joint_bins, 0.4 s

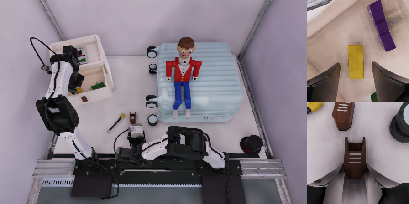R joints 86 125 69 -9 66 62, 172 101 20, 92 11 -36, 12 -99 0, 31. L joints 10 106 101 -72 -27 -61, 364 418 192, 13 48 -87, 96 -28 -1, 50. Camera -198 -24 971, 52 4 -85, 1 -100 -4

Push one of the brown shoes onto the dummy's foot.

131 112 132 99 130 138 0 121 128 152 102 125 120 149
